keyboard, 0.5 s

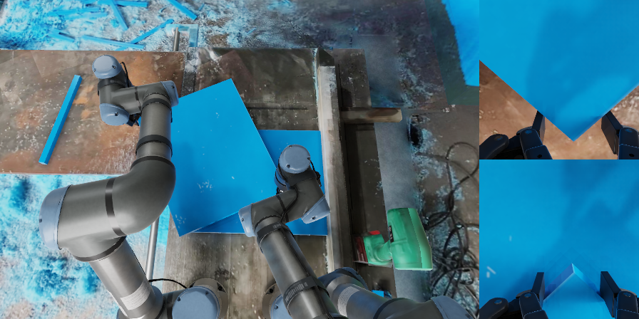R 129 1037 261, 1 100 0, -37 0 -93, 55. L -397 1037 543, -1 100 -1, -36 -1 -93, 56. Camera 1106, -2 94 33, 100 2 0

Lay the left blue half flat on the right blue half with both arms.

R> d43 f3 s75 e14 x42 L> d131 f2 w42 e14 x35
